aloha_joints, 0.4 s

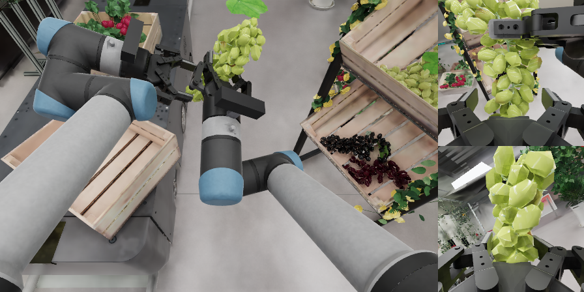R joints -164 -75 112 -228 -106 27, 595 -12 473, 98 -1 18, 9 -86 -50, 51. L joints -190 -76 89 -126 -153 74, 598 60 419, 3 -91 -42, -98 5 -17, 85. Camera 148 -9 800, 57 0 -82, 0 -100 0
[-3.311, -1.328, 1.550, -2.206, -2.667, 1.300, 1.00, -2.864, -1.310, 1.954, -3.981, -1.849, 0.479, 0.60]

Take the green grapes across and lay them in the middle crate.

[-3.279, -1.339, 1.525, -2.125, -2.675, 1.355, 0.99, -2.894, -1.302, 1.983, -4.020, -1.820, 0.487, 0.14]
